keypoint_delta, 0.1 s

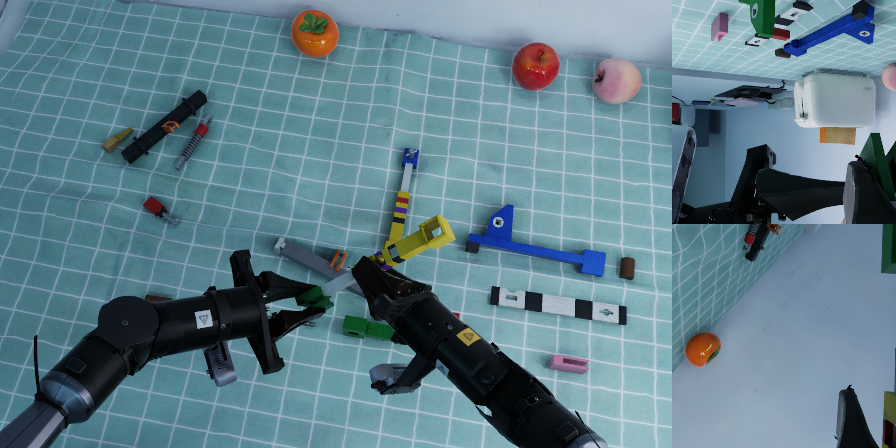R 40 777 293, -62 23 75, -54 -82 -19, 31. L -32 810 268, 84 46 29, -32 -1 95, 23. Camera 1022, 0 91 42, 100 0 0

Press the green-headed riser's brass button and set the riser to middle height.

R501498499501502501499492501 L499502501505501479491501523
